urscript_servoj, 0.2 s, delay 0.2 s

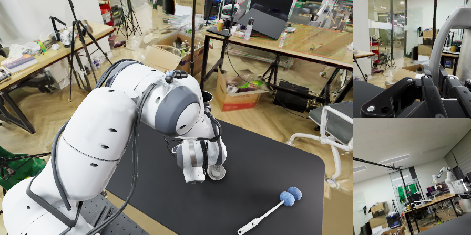R joints -7 46 0 -123 134 88 8, 651 117 224, 74 65 16, 66 -75 0, 12. Camera 41 -272 901, 58 42 -70, 59 -81 0
servoj([-0.1228, 0.8089, 0.0028, -2.1551, 2.3302, 1.5349, 0.1312])
rq_move(219)

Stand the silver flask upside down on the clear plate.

servoj([-0.1203, 0.7822, 0.0044, -2.1874, 2.3293, 1.5393, 0.1278])
rq_move(255)
